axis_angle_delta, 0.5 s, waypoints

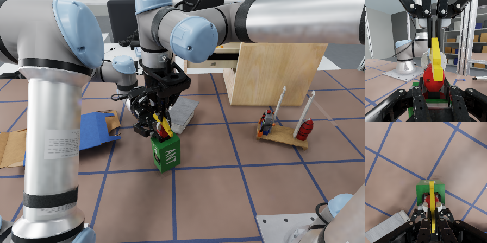R 330 24 240, 3 1 -100, -50 86 0, 8. L 327 22 164, -86 -51 -1, -51 86 -1, 37. Camera -168 -14 644, 76 -4 -65, -5 -100 -1

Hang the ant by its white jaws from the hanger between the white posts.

right position: -0.1 0.0 -0.4; rotation: -0.43 0.05 0.90 0.1; gripper: 0.0
left position: 0.0 0.0 0.0; gripper: 7.0
